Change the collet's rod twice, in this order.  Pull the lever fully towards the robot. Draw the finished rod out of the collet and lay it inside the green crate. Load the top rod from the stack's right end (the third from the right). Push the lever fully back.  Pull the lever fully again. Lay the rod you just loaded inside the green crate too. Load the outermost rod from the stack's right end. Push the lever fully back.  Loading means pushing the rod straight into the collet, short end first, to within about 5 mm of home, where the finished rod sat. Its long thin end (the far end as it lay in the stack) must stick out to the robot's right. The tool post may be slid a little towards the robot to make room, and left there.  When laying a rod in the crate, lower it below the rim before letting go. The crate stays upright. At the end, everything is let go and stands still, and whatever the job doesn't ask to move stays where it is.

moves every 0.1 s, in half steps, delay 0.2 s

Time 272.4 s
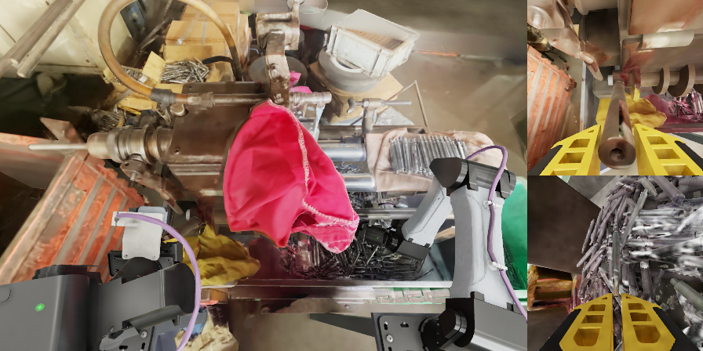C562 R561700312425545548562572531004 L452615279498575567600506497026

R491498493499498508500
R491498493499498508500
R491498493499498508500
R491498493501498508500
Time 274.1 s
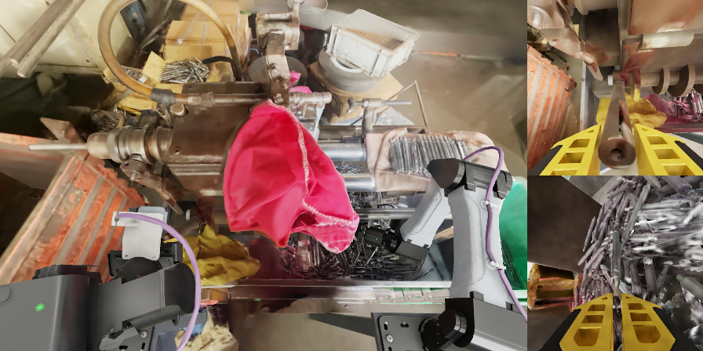C562 R560700311424544547561573530004 L452615279498575567600506497026

R496496504506496503500
R496496504506496503500
R496496502506496503500
R494496501506496503500
R496496502506496503500
R496496502506496503500
R496496502506496503500
R496496502506496503500
R496496502506496503500
R494496499506496503500
R494496497504496502500
R494496497
R494496497
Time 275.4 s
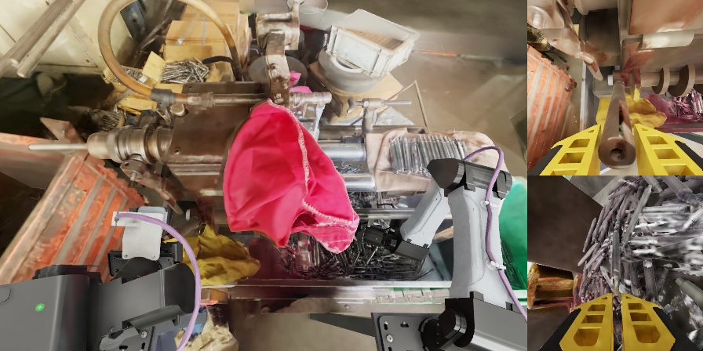C562 R560700312423543548561572532004 L452615279498575567600506497026

R494496497
R496498498493502507500
R498500500485508510500
R498500500478510514500
R496500498476512515500
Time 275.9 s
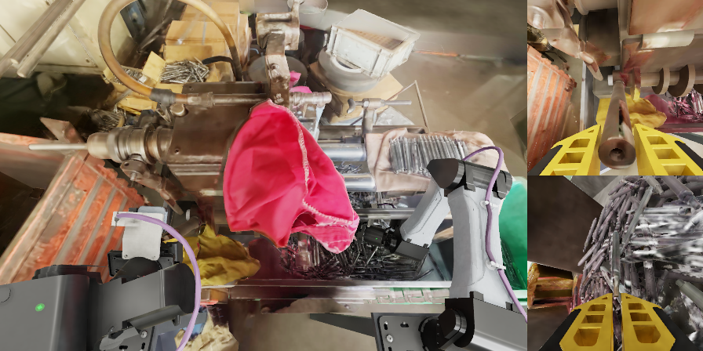C562 R560700312423543547561573532004 L452615279498575567600506497026

R496500498478510514500
R498500498483508510500
R501500492487508509500
R504498486487508507500
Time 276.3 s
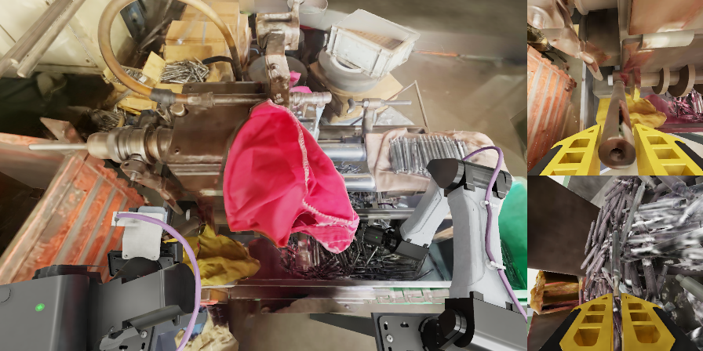C562 R560700312423543547558578523004 L452615279498575567600506497026

R509500489489508507500
R511500489489510505500
R515498488489510505500
R518498486489512505500
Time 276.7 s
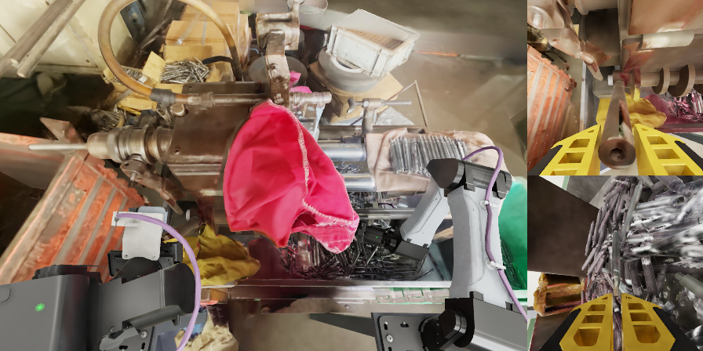C562 R560700312423543547558579521004 L452615279498575567600506497026

R520498484489512505500
R520500484489512505500
R520500486489514505500
R520500484489514505500
